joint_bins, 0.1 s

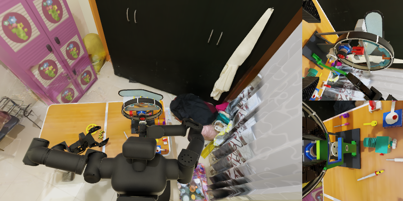R joints -63 -29 84 -130 56 -1 99, 353 15 303, 48 5 -88, -6 100 2, 43. L joints 23 109 -51 -113 52 -62 1, 301 283 325, 63 -73 -28, -76 -65 0, 105. Camera -142 -42 1521, 52 -1 -85, 2 -100 2

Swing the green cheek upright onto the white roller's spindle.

121 128 136 134 126 132 118 0 128 128 128 128 128 128 128 255
